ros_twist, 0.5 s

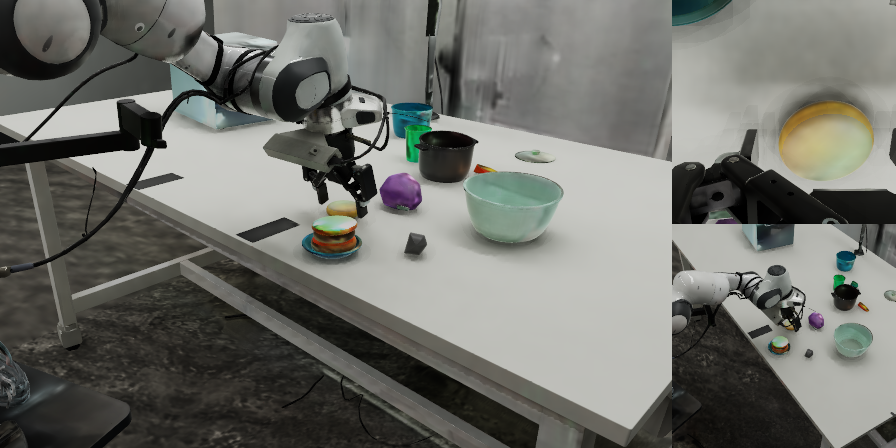R 822 -208 13, 24 -4 -97, 25 97 3, 87. Camera -111 -648 430, 83 40 -40, 44 -90 0

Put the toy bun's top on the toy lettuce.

twist: {linear: {x: -0.001, y: 0.000, z: 0.000}, angular: {x: 0.00, y: 0.00, z: 0.00}}
gripper: {position: 0.087}
